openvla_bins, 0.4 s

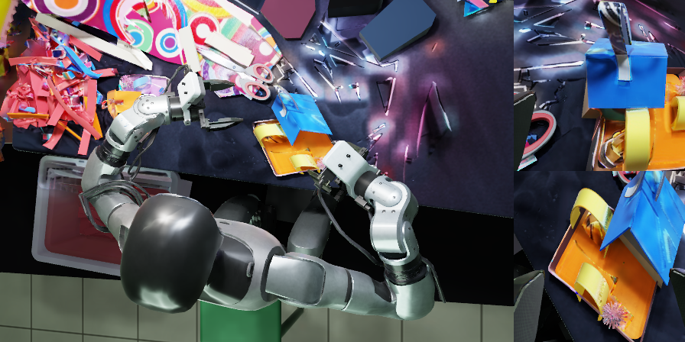R 129 -23 725, -51 -42 75, 66 -75 3, 65. L -48 -142 796, 97 -14 21, 21 92 -34, 81. Camera 934, -21 0 -98

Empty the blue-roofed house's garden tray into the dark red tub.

128 128 128 128 128 128 203 128 128 128 128 128 128 255
